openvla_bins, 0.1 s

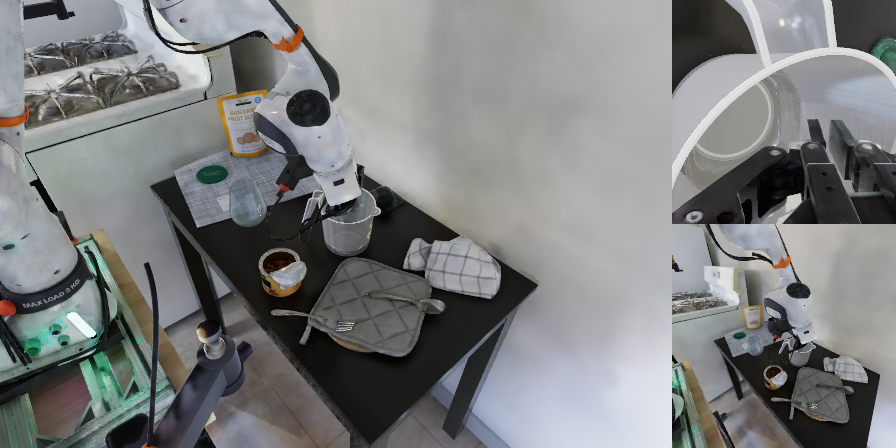R 37 -43 957, 24 41 88, 48 -84 26, 8. Camera 691, -1 -75 -66

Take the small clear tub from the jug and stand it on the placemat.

128 130 130 128 128 128 24
